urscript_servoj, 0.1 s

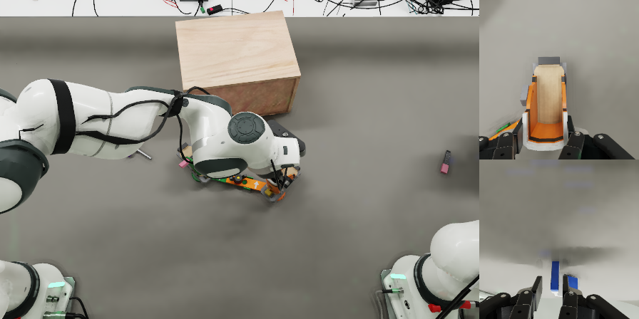R joints -25 33 -12 -118 -23 106 -22, 240 -854 31, -78 -1 -62, 1 -100 0, 28. L joints -35 35 -32 -106 27 150 -37, 279 -129 110, 6 -27 -96, -72 -68 15, 49. Camera -60 -3 1028, 40 -3 -92, -3 -100 2
servoj([-0.4371, 0.5746, -0.2155, -2.0565, -0.4031, 1.8426, -0.3905]) # right
rq_move(175) # right
servoj([-0.6180, 0.6080, -0.5631, -1.8488, 0.4683, 2.6158, -0.6447]) # left
rq_move(115) # left

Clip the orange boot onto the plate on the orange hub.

servoj([-0.4393, 0.6022, -0.2182, -2.0434, -0.4064, 1.8540, -0.3822]) # right
servoj([-0.6193, 0.6080, -0.5625, -1.8470, 0.4683, 2.6119, -0.6447]) # left
rq_move(55) # left
